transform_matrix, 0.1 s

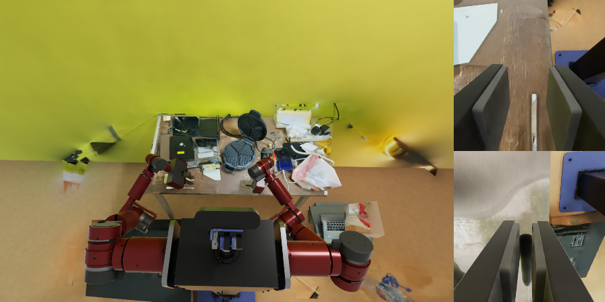R 439 -148 75, 1 15 -99, -100 9 0, 8. L 450 211 96, -2 -61 -79, -100 4 0, 24. Camera -125 0 1342, 53 1 -85, 2 -100 0
right matrix: -0.093 -0.996 0.014 0.439 -0.985 0.094 0.145 -0.148 -0.146 0.000 -0.989 0.075; gripper: 0.008
left matrix: -0.027 -0.999 -0.024 0.450 -0.794 0.037 -0.607 0.211 0.607 0.003 -0.795 0.096; gripper: 0.024

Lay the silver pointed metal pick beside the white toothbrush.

right matrix: -0.117 -0.993 0.027 0.447 -0.971 0.120 0.205 -0.106 -0.206 -0.002 -0.978 0.089; gripper: 0.000
left matrix: -0.062 -0.997 -0.049 0.455 -0.808 0.079 -0.584 0.146 0.586 0.004 -0.810 0.114
